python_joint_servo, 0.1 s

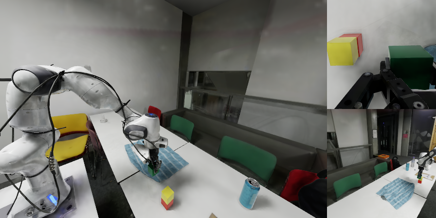R joints -27 12 -5 -128 0 141 -30, 460 -298 167, 0 -3 -100, 2 100 -3, 50. Camera 158 -706 708, 64 70 -31, 74 -67 3
arm.servo_j([-0.472, 0.202, -0.095, -2.239, -0.009, 2.464, -0.526])
arm.gripper.move(0.050)

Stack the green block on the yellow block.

arm.servo_j([-0.538, 0.286, -0.103, -2.109, 0.052, 2.395, -0.659])
arm.gripper.move(0.010)
